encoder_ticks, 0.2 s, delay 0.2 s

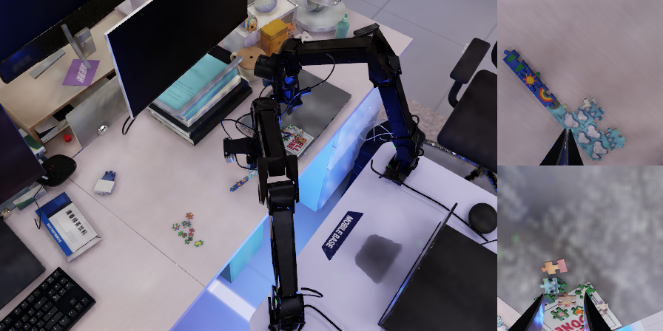R joints 14 116 93 -66 0 47, 371 -200 65, -1 -1 -100, -53 -85 1, 30. L joints -46 135 117 -71 -14 -88, 339 -4 38, 13 16 -98, 67 -75 -3, 0. Camera -120 610 1219, 33 -43 -84, -79 -61 0
2210,3367,3101,1300,2047,2588,30,1520,3581,3376,1240,1893,1044,0

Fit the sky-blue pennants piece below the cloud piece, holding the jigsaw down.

2241,3403,3107,1320,2044,2624,29,1525,3312,2890,1717,1813,1644,0
